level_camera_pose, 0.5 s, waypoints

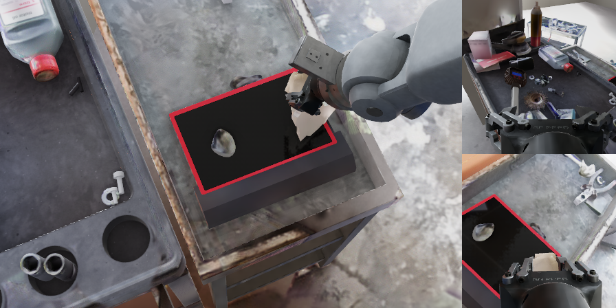R 102 934 433, -25 88 39, 43 -26 86, 39. L -462 691 130, 19 59 78, 98 -5 -20, 102. Camera 865, 0 95 32, 100 0 0
R525734358475588539543474586039 L385673283519559578598495480102

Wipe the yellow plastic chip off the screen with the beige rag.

R524734361475588539544474586000
